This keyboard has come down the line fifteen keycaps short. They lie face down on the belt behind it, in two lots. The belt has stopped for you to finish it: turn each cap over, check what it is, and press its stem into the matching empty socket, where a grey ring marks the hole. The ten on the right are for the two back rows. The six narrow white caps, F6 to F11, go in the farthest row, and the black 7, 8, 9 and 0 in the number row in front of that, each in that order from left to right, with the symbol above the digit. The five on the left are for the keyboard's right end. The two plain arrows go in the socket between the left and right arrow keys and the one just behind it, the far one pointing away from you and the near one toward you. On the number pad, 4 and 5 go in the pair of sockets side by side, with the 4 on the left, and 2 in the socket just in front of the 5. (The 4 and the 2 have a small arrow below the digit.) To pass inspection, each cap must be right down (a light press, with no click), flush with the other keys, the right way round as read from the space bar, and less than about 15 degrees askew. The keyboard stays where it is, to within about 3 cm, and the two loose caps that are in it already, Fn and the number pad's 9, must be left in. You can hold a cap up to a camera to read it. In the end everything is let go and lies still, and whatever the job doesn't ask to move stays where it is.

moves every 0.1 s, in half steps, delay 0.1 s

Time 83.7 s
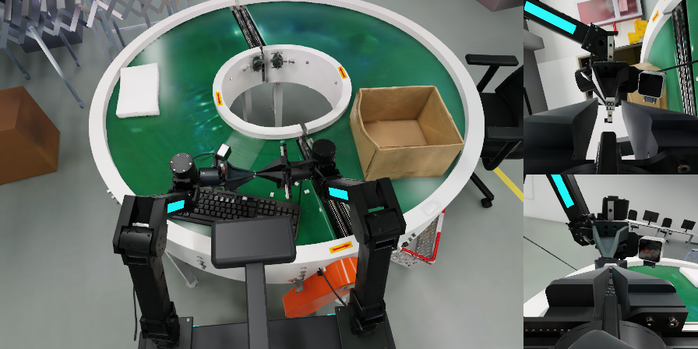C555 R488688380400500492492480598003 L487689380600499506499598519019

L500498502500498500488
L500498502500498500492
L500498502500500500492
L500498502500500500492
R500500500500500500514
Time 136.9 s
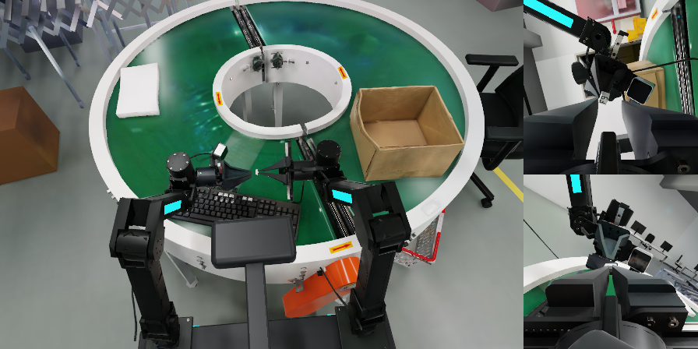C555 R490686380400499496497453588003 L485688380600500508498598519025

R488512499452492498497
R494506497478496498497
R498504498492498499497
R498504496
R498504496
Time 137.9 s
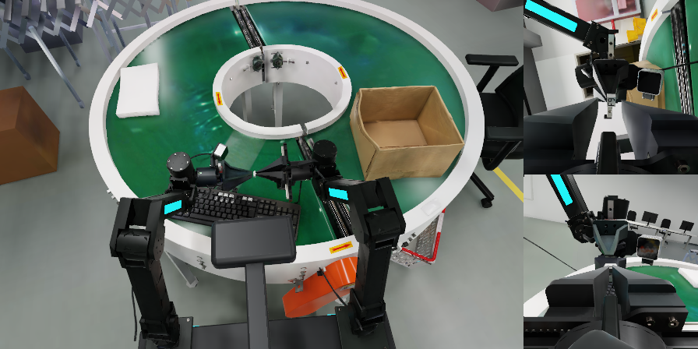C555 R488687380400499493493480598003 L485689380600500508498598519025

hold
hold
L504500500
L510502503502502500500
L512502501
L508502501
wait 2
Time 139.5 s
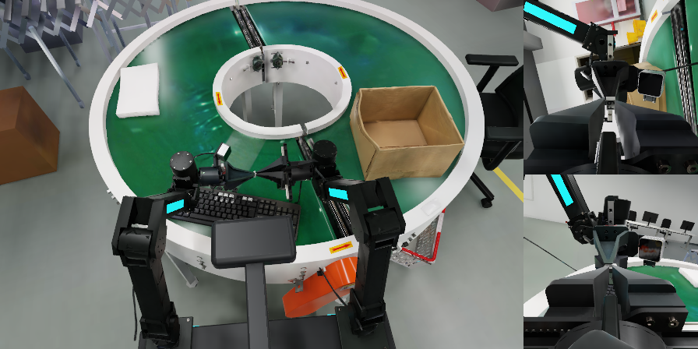C555 R488688380400499492493480598003 L487689380600500506498598519009

L500500500500500500492
L500500500500500500492
R500500500500500500514
R500500500500500500507
hold
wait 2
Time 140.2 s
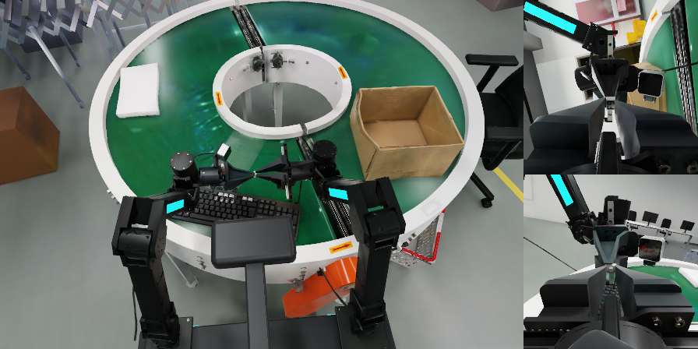C555 R488688380400499492493480598010 L487689380600500506498598520009

hold
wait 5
R508500501500500500515 L492504501496496502492
R518500502500500500515 L482508502492492503492
R518500502512502499509 L477522508477480512492
R514500499522502500500 L475534514464470519492
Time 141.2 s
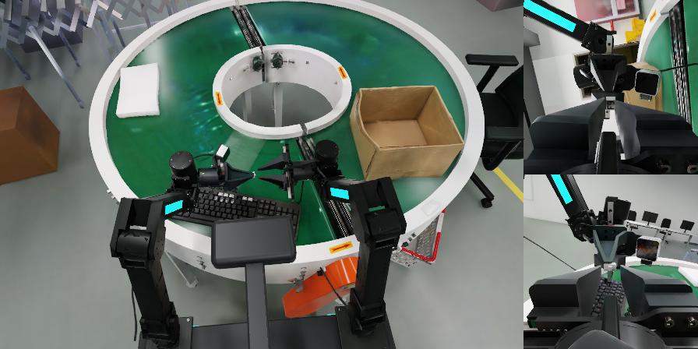C555 R490688380400499493493479598024 L486690380600503509496599515009

R510498499536504499500 L474556516447460529492
R508498499546506498500 L472570520439452535492
R508498501556508497500 L472574520436448540492
R508500503562510498500 L472572522438448543492
R510500505566510498500 L476570518436448544492
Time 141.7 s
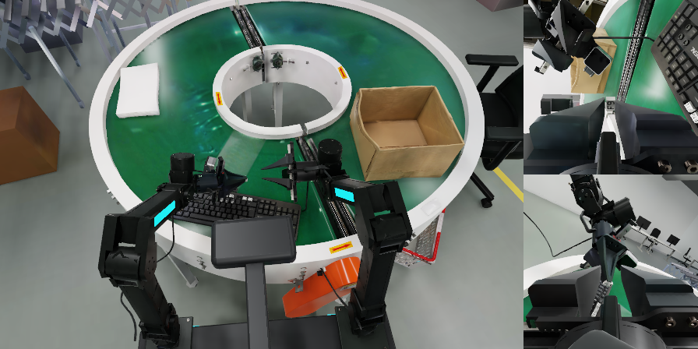C555 R492688380400502496496450587024 L480703385586537535474591467009

R508498505568510498500 L474572516435448548492
R504498504569510496500 L475576514437448551492
R497498506571510496500 L473580510437448553492
R493496505570510498500 L473580506437450557492
R492496503570510498500 L474578504439452559492
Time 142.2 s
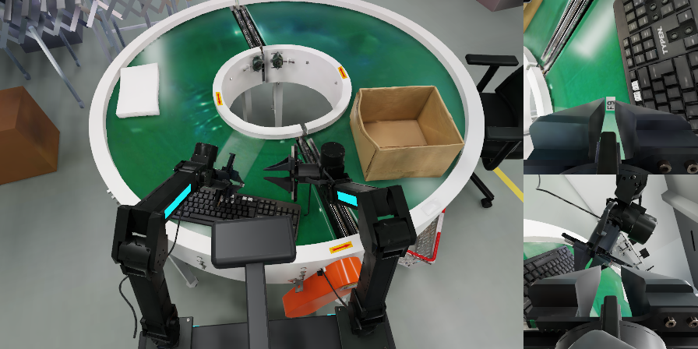C555 R493689380400504505499415553024 L476719391547582533467551420009

R492492503568510498500 L476572496445456557492
R492492503564510498500 L475568490449460556492
R492490503556508499500 L479554486464472539492
R494490503548508498500 L481546484478482524492
R496492504530506499500 L487524487489490511492
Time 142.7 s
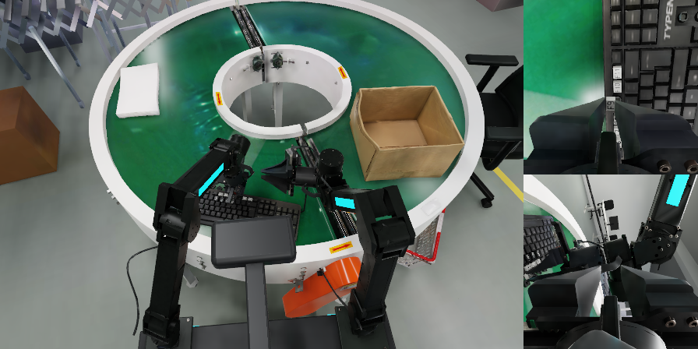C555 R492689381401501511500401511024 L474734392507600507479509403009

R498494502516504499500 L490510495495494506492
R498494502508502501500 L492502495
R500494502506502501500 L494502495
R500494502 L495504493
R498496502 L493504493
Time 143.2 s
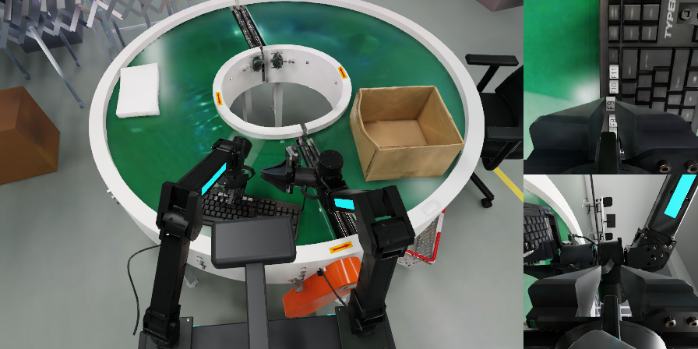C555 R491689381401501513500400503024 L473735392504600505481506402009

R498496502 L494504495
L496504496
L498502498
hold
hold
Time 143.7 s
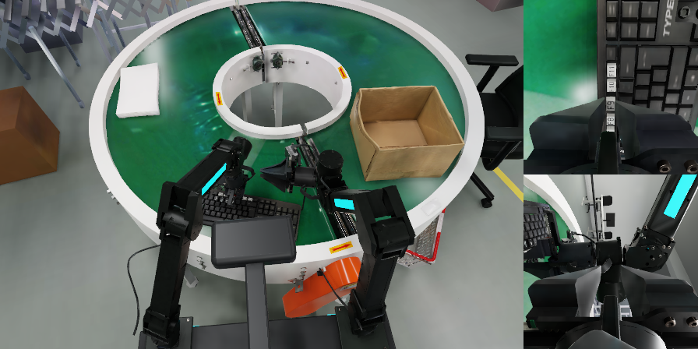C555 R491689381401500514500400501024 L473736391503600504482505402009

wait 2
L500504500
L500508502
L500510502
L500508502
L500504502
L500504502
L500504502
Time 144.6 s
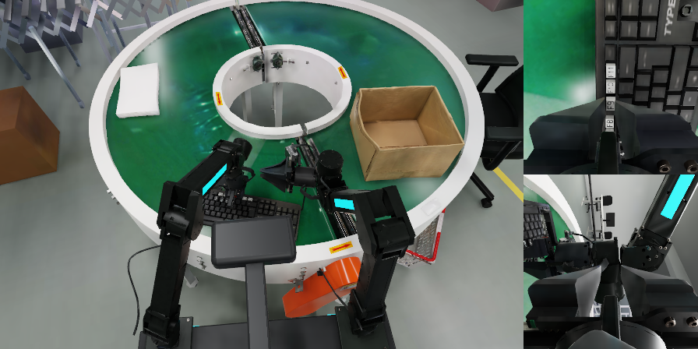C555 R491689381401500514500400501024 L473737391503600504482504402009

L500504502
L500504502
L500504502
L500506502
L500508502
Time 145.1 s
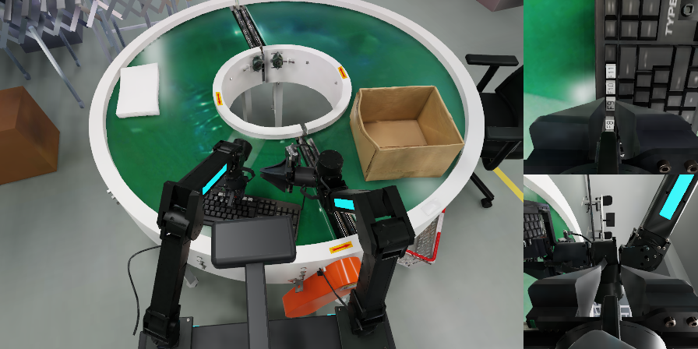C555 R491689381401500514500400501024 L473738391503600504482504402009

L500506502
hold
hold
hold
L500500500500500500514
L500500500500500500505
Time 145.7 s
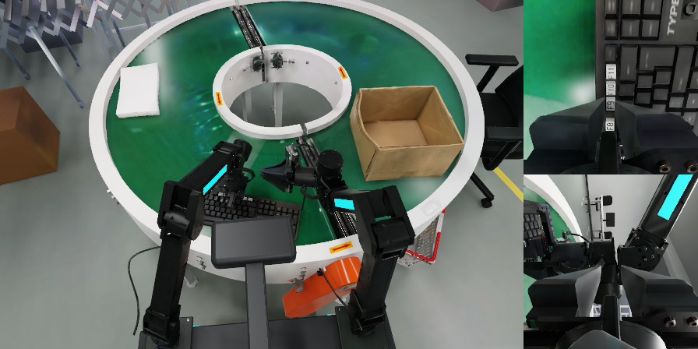C555 R491689381401500514500400501024 L473738391503600504482504402010

hold
hold
hold
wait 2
L500498500
L500494500
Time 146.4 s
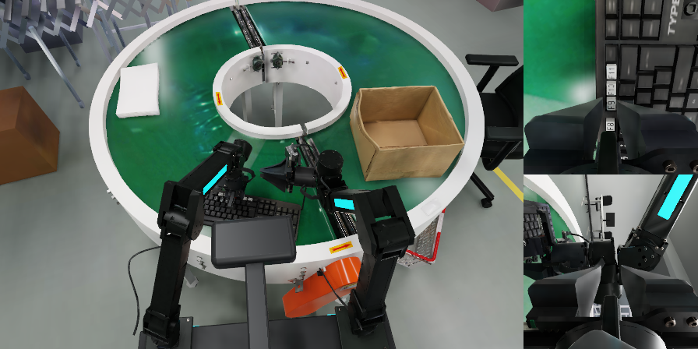C555 R491689381401500514500400501024 L473738391503600504482504402014

L502488502
L502486502
L502480504500510500500
L500474502500520500500
L500472504502546502500
